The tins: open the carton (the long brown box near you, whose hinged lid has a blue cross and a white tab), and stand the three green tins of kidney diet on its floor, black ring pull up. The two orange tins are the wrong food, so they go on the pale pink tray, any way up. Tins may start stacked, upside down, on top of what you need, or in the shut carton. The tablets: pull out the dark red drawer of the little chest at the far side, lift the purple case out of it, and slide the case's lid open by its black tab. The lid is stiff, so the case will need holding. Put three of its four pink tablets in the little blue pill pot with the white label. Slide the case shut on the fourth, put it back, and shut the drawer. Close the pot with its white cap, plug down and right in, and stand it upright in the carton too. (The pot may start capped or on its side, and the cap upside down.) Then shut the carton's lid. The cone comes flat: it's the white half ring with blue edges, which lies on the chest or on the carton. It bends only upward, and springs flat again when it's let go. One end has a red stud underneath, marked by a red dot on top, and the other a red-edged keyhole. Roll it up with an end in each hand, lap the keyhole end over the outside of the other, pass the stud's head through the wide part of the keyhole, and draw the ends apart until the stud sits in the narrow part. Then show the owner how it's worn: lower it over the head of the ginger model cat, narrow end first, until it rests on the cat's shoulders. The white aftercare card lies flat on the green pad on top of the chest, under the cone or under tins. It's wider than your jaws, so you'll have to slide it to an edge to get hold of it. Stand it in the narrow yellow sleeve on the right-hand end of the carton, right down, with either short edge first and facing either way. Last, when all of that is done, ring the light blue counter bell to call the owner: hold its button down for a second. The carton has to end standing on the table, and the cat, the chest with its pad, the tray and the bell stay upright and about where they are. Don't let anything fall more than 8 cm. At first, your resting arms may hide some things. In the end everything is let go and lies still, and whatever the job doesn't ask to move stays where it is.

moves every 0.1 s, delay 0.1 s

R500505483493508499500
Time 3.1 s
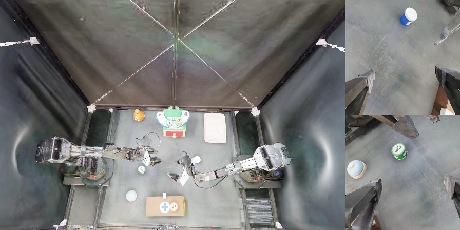C564 R499772303417548529546529584074 L487774318580559510547448429073

R501510466486516498500
R501509451481522496500
R501507447479526494500
R502507451477529491500
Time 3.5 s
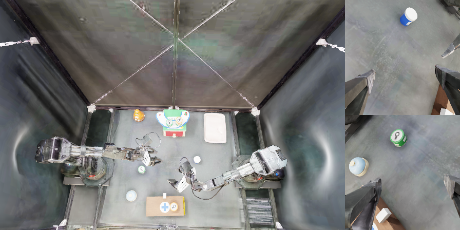C564 R501777293427558536564539567074 L487774318580559510547448429073

R503506453476529490500
R502505456475527488500
R502505457475526487500
R501505460474525484500
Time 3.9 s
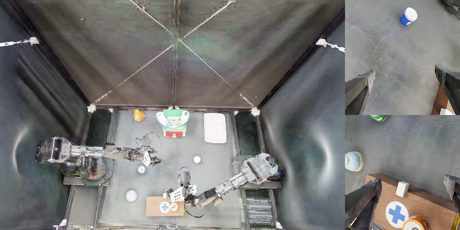C564 R503782278451578539587541528074 L487774318580559510547448429073

R500503463474524483500
R500502464473522482500
R499501464473520481500
R499502467475514482500
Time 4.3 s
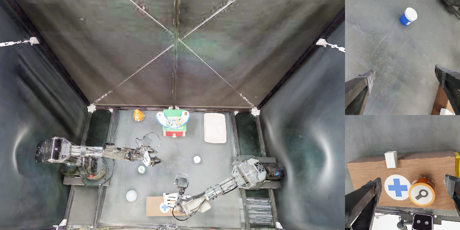C564 R505786266481596522597522491074 L487774318580559510547448429073

R499503471478511485500
R499508480487506492500
R499512488493502497500
R499506493
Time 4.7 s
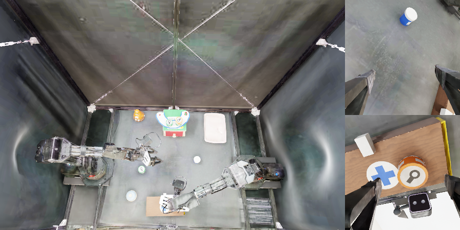C564 R506792258501600504597500477074 L487774318580559510547448429073

R498499496
R499496498
R500496499
R499495499
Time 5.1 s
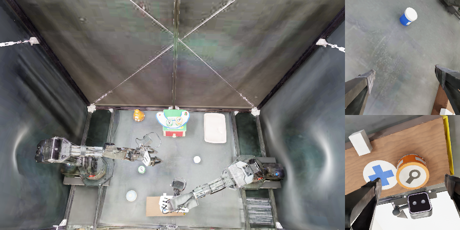C564 R506793257501600502597500477074 L487774318580559510547448429073

R499495499
R500495499
R499495499
R499495499
R500496499
R500496499
R500496499
R500498500
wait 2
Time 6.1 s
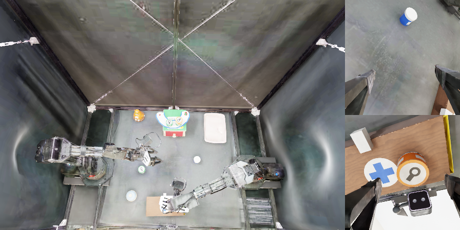C564 R506792256500600501597500477074 L487774318580559510547448429073

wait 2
R501504497501500500491
R501506495501499500491
R501509493500499500494
R501511494
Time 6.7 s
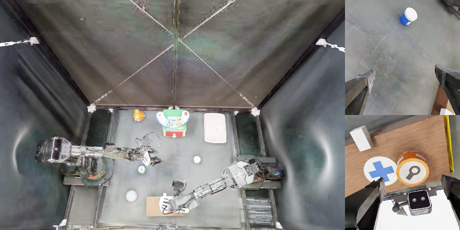C564 R506792255499600501598501478066 L487774318580559510547448429073

R500520499
R500528502501502499500
R501525502
R501518502
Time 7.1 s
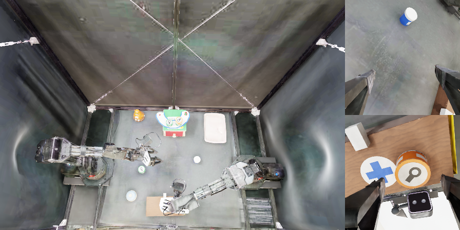C564 R506796255498600501597502478065 L487774318580559510547448429073

R501512502
R500510502
R500507501
R500504501
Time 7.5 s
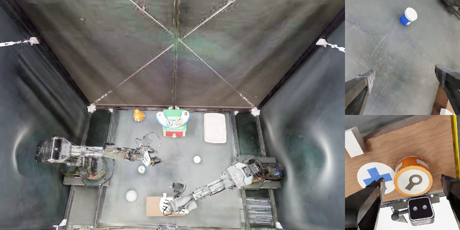C564 R506799255499600502597501477065 L487774318580559510547448429073

hold
hold
hold
hold
R499500500500500500468
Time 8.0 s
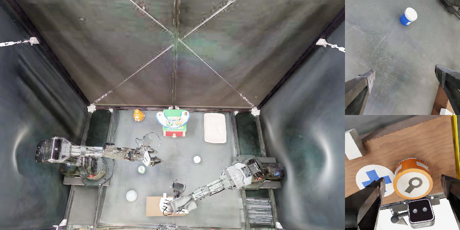C564 R506800255500600502597501477065 L487774318580559510547448429073

R499500501500500500468
R499499500500500500480
R499499500500500500491
R499499500500500500491
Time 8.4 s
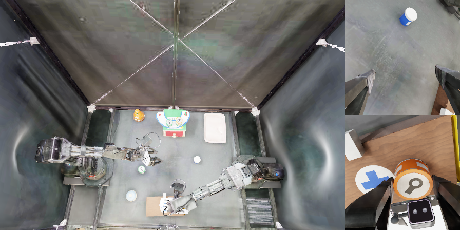C564 R506800255500600502597501477043 L487774318580559510547448429073

R499499500500500500490
R497480498499500502490
R494462498498500504490
R504464513498505503490 L503502490510508505500
R515473527499509502490 L505506481520516510500
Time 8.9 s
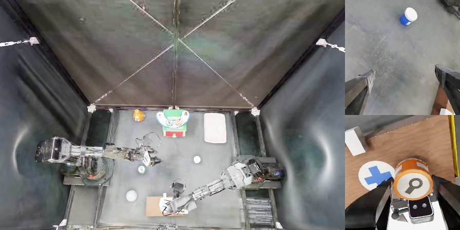C564 R506796255499600502597501477043 L487774318580559510547449428073

R529488546500515501490 L507508472526522515500
R537500557500519500490 L506509468526523517500
R542504561500521500490 L506511462519521522500
R545507562500522500490 L506512457513519526500
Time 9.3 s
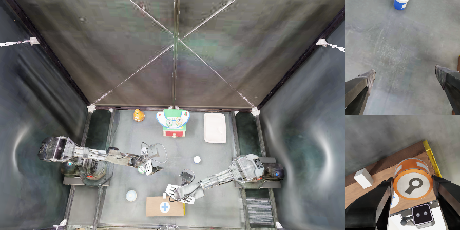C564 R515792271499600502591502459043 L489776309571570510531482407073

R546508562500522500490 L506513456497515530500
R546509561500521500490 L506512458485510531500
R546509561500521500490 L507509462476509529500
R546509561500522499490 L507507462471510525500
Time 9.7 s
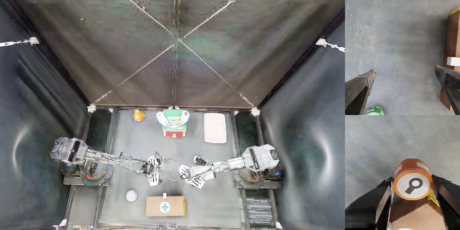C564 R529794293498600502577502436043 L490780294543590495515488402073

R548511561500522498490 L506506464467511520500
R547511559500522499490 L506504466465512517500
R547512559499522499490 L506502468463511513500
R548512558499521498490 L506501470462511509500
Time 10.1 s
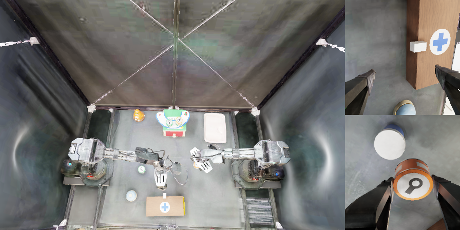C564 R543797316499600502557503418043 L492784282515589456506455411073

R548512559499521498490 L506502475465509505500
R548512557499521498490 L506502478469506503500
R548515556499522498490 L503510487480503502500
R549518555498522497490 L500517493489501502500
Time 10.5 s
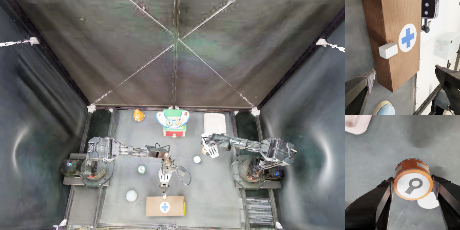C564 R558799339499600503533503406043 L493787274502566425501425434073

R544515554498521498490 L500511497496500500500
R540512553498519499490 L499504499
R531511542499515499490 L499499499
R522510533499512500490 L500498498
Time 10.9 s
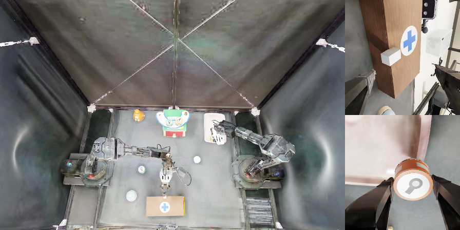C564 R573803359501600502508502400043 L494790273501562422501422438073

R513516514498506499490 L500498498
R508522502498502499490 L499498498
R502522496 L499498499
R501522495499499499490 L499498499
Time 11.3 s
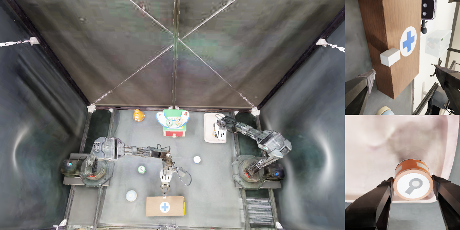C564 R577807366501600502500502400043 L494790272501562421502421438073

R502516494 L499498499
R502511493 L499499499
R503508492 L499498499
R503507492
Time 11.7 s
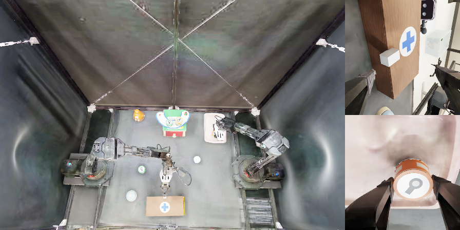C564 R577810366500600503500503400043 L494790272501562421502421438073

R503507491 L499498499
R503506492
R502506493
R502503497
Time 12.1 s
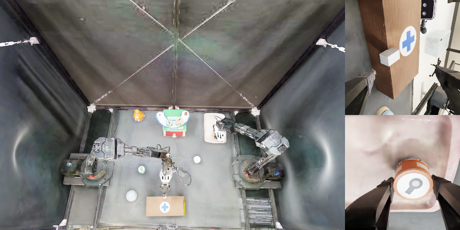C564 R577811365501600502501502400043 L494790272501561421502421439073

R501502498
hold
hold
hold
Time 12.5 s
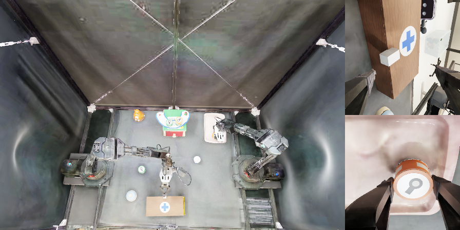C564 R578812364502600501501501400043 L493790272501561421502421439073

hold
R500500500500500500523
R500500500500500501523
R500500499500500500516
hold
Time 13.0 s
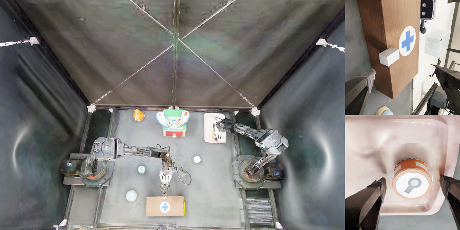C564 R578812364502600501501501400063 L494790272502561421502421439073

hold
hold
hold
R496482504502499501500 L498515500500500500487
R491466506503498502500 L497529499500500501487
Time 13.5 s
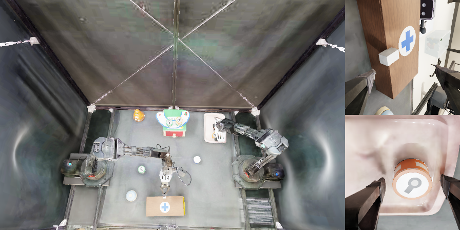C564 R578811364502600501501501400064 L493790272502561421501421439071

R484451508503495503509 L497536494500500502492
R479445508502493502509 L497536489
R473436508501490502506 L498521482500500501500
R468428508501487502500 L500507477
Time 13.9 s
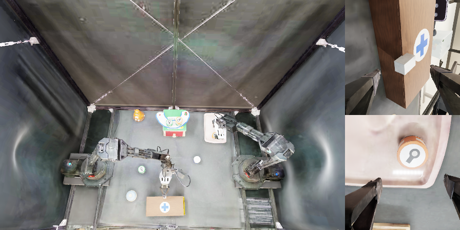C564 R574797365501600502506502400073 L493798270502561421501421439061

R459431510501485501500 L502492482500500500500
R452437512500485501500 L502482489500500499500
R441449513500484500500 L504473496
R434458515500484501500 L503472498
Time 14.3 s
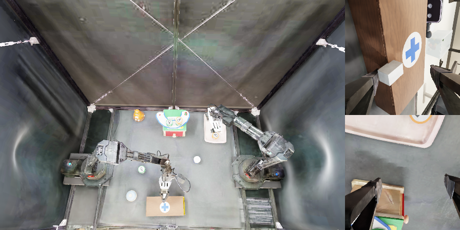C564 R560775367501600502523501403073 L493796265502561421500421439061

R427468516501484502500 L503471492
R424476516501485502500 L503472488502500499500
R424481516502486502500 L502470478504501499500
R426483515501486502500 L502468471505501499500
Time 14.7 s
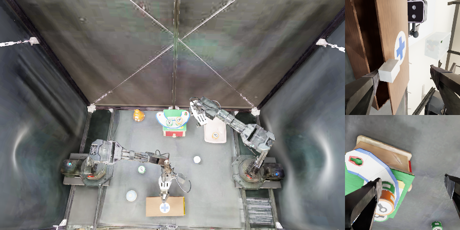C564 R535766372501600501541501409073 L493787263503562422501422438061

R439486512501488502500 L502468464508501499500
R452488510501491503500 L502469458511501499500
R474497506502495503500 L503473454511501498500
R489503502502497503500 L503477453510501497500
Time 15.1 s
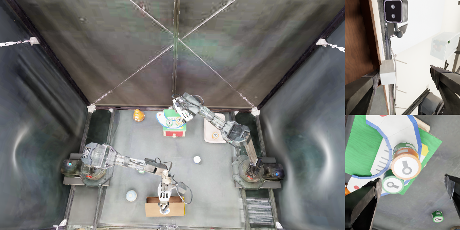C564 R515765375501600500552500414073 L493777251502570429502429430061

R497500502502499503500 L503489459508501498500
R499496501 L504500465507501500500
R500498502501500501500 L505505469506500500500
R501503504500500500500 L506508471506499500500
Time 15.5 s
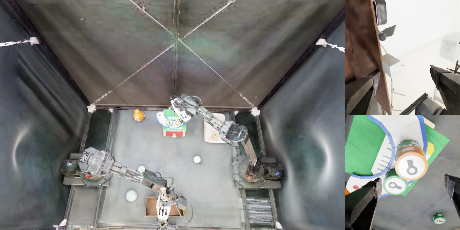C564 R514768376500600501553501415073 L492773237501577436501436423061

R501503503 L505506481504499500500
R502500503 L505505491
R501496503 L505495514502499499512
R501495504 L506485533502497499512
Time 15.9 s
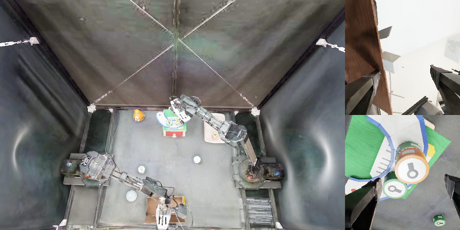C564 R513770376501600500553499415073 L492774231500579439500439421063

R501494504 L506482555503497499508
R501494504 L505486567503498499500
R501494502 L502495570504498500500
R500495501 L501500568503498500500
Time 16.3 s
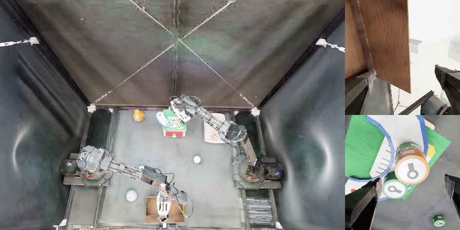C564 R514770376501600500553499415073 L493769248502581441501441419072

R501495502 L500504552503500501500
R500495501 L501508540502500502500
R500495501 L501507521
R500496500 L501505509
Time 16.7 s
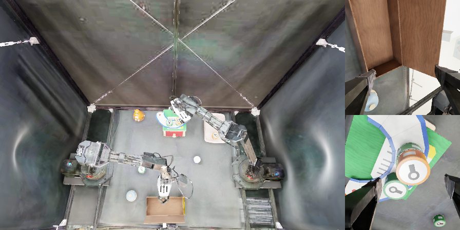C564 R514770376501600500553499415073 L493769265502582443501443418072

R499496500 L502505503
R500496500 L501505502
R499497500 L502504502
R499498500 L502503502
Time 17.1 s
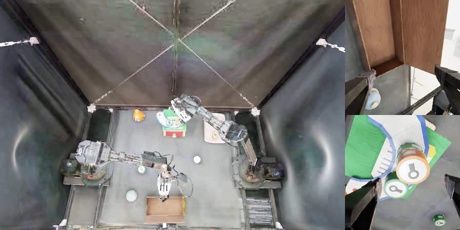C564 R514769376501600501553500415073 L493769266501582443501443418072

L501504501
L501503501
L501502501
hold
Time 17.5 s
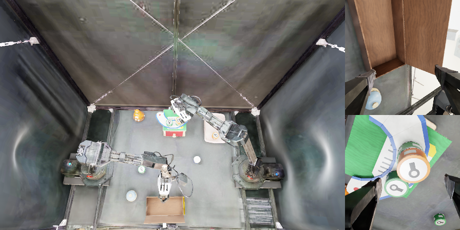C564 R514769376500600501553501415073 L493770266501583444501444417072

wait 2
R501503500500500500491
R501507499500500499491
R502509499500500499495
R503513498
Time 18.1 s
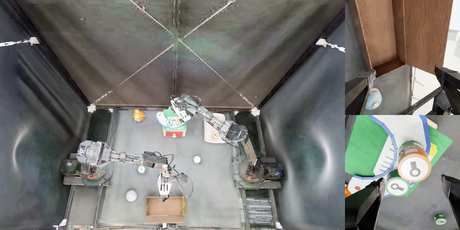C564 R513769377500600501553501415065 L493771267501583444501444417072

R503520498
R503525499
R504520498
R503512498
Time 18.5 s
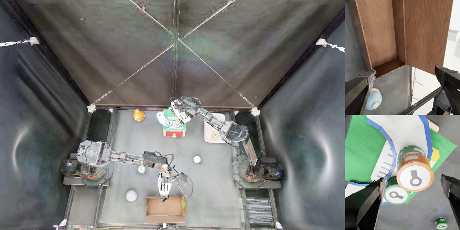C564 R513774377500600501553501415065 L493771267501583444501444417072

R503506499
R503505498
R503505499
R503505498
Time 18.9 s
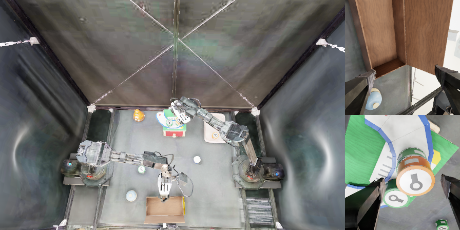C564 R514776376500600501553501415065 L493771267501583444501444417072

R502504499
R501502499
hold
hold
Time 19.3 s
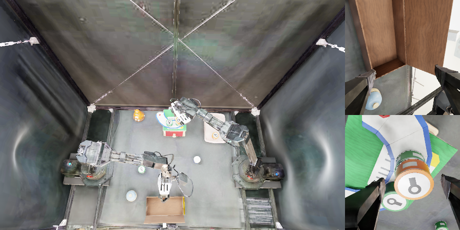C564 R514776376501600501553500415065 L493771267501583444501444417072

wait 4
R500500500500500500468
R500500500500500501468
R500500499500500500480
R499500500500500500491
